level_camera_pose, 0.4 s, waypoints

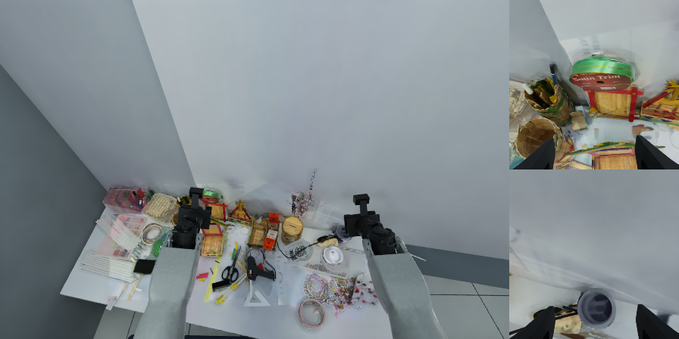R 342 734 425, 5 64 77, 99 -13 4, 55. L -216 709 451, -6 58 81, 99 15 -4, 55. Base. Camera 1002, -2 74 67, 100 2 0
R586683356505564577599487504055 L446677363494558581599515496055 B500500500

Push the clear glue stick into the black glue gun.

R574690351494567574597487519000 L455686352497561579599512495024
